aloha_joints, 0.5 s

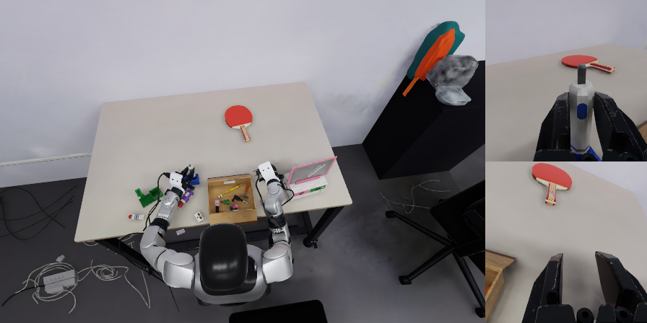R joints -32 -18 0 -11 -22 63 27, 416 -168 126, 92 6 -38, 20 -91 35, 30. L joints -38 47 -49 34 -64 -19 -13, 432 159 120, 91 -42 0, -42 -91 -2, 20. Camera -134 -40 1051, 54 -2 -84, -5 -100 -1
[-0.668, 0.824, -0.850, 0.587, -1.116, -0.337, -0.219, 0.23, -0.562, -0.308, -0.003, -0.185, -0.379, 1.108, 0.473, 0.35]

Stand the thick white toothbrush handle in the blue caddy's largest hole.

[-0.656, 0.770, -0.854, 0.679, -1.104, -0.388, -0.260, 0.00, -0.562, -0.308, -0.003, -0.185, -0.379, 1.108, 0.473, 0.36]
